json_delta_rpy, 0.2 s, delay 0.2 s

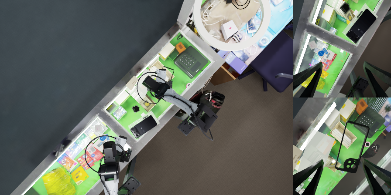R 310 -325 60, 20 -29 -94, -77 -64 4, 97. L 224 96 165, 12 -24 -96, -89 -45 0, 98. Camera 269 -172 1321, 3 -3 -100, -72 -69 0

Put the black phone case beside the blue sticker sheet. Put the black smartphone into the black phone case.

{"right": {"position": {"x": -4.4, "y": -4.0, "z": -4.3}, "rotation": {"roll": -1.0, "pitch": -0.1, "yaw": -3.2}, "grip": 1.00}, "left": {"position": {"x": -4.1, "y": -19.2, "z": -12.0}, "rotation": {"roll": 1.1, "pitch": 0.5, "yaw": -4.9}}}
